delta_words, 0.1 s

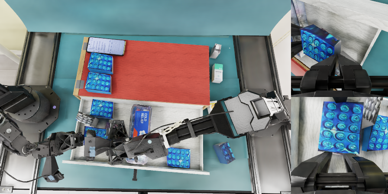R -135 739 43, -47 86 17, 1 -19 98, 18. L -236 728 47, 53 82 21, -83 55 -5, 0. Camera 806, 1 96 28, 100 -1 0

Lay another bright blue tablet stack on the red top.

R left 5 up 6 away 4 tipaway 0 open 1 L right 4 up 1 near 1 tipaway 0
